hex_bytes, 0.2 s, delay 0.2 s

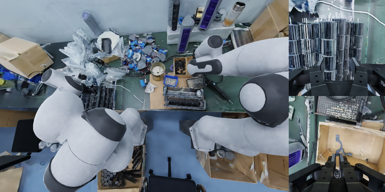R 249 811 465, -3 96 27, 11 28 -95, 6. L -523 710 212, 2 100 1, 100 -2 -2, 47. Camera 939, -17 96 23, 98 17 0

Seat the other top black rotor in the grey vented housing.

800800800800800800FFF8017FD8047FC7F47F6729
